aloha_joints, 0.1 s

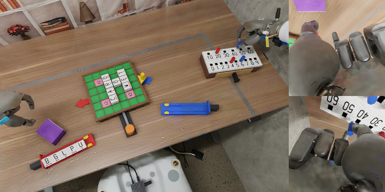R joints -39 -68 -14 -61 -22 17 30, 582 -594 100, 0 1 -100, -90 44 0, 12, tips -57 -152 227, -56 -172 228, -30 -138 133, -6 -138 135, 8 -150 123. L joints 55 67 8 -113 26 -3 -32, 530 291 150, 0 0 -100, 100 -1 0, 40, tips -67 140 221, -68 192 222, -35 150 122, -17 156 123, 5 158 114. Camera 173 11 783, 41 -15 -90, -35 -94 0
[0.953, 1.171, 0.147, -1.964, 0.458, -0.058, -0.565, 0.42, -0.067, 0.140, 0.221, -0.068, 0.192, 0.222, -0.035, 0.150, 0.122, -0.017, 0.156, 0.123, 0.005, 0.158, 0.114, -0.676, -1.178, -0.252, -1.060, -0.392, 0.296, 0.517, 0.13, -0.057, -0.152, 0.227, -0.056, -0.172, 0.228, -0.030, -0.138, 0.133, -0.006, -0.138, 0.135, 0.008, -0.150, 0.123]

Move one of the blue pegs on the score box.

[0.953, 1.171, 0.147, -1.964, 0.458, -0.058, -0.565, 0.45, -0.067, 0.141, 0.221, -0.068, 0.191, 0.222, -0.035, 0.150, 0.122, -0.017, 0.156, 0.123, 0.005, 0.158, 0.114, -0.662, -1.182, -0.255, -1.027, -0.393, 0.324, 0.516, 0.10, -0.057, -0.152, 0.227, -0.056, -0.172, 0.228, -0.030, -0.138, 0.133, -0.006, -0.138, 0.135, 0.008, -0.150, 0.123]
